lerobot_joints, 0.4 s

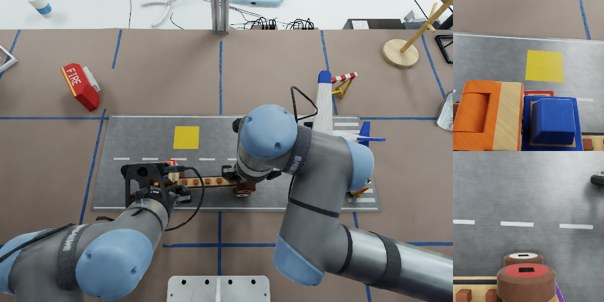R joints 26 -53 102 -97 106 70, 368 -81 89, 0 0 -100, 2 -100 0, 48. L joints -11 -116 -116 -86 -67 -85, 345 124 113, 50 2 -87, 5 -100 1, 32. Camera 226 -18 691, 35 -1 -94, -1 -100 1
{"right_j1.pos": 25.7, "right_j2.pos": -52.6, "right_j3.pos": 101.5, "right_j4.pos": -97.0, "right_j5.pos": 106.2, "right_j6.pos": 70.0, "right_grip.pos": 55, "left_j1.pos": -10.5, "left_j2.pos": -116.3, "left_j3.pos": -116.0, "left_j4.pos": -86.0, "left_j5.pos": -66.8, "left_j6.pos": -85.3, "left_grip.pos": 37}

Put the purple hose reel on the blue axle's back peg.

{"right_j1.pos": 25.6, "right_j2.pos": -52.7, "right_j3.pos": 101.2, "right_j4.pos": -94.2, "right_j5.pos": 106.8, "right_j6.pos": 70.9, "right_grip.pos": 10, "left_j1.pos": -10.5, "left_j2.pos": -116.3, "left_j3.pos": -116.0, "left_j4.pos": -86.0, "left_j5.pos": -66.8, "left_j6.pos": -85.3, "left_grip.pos": 0}
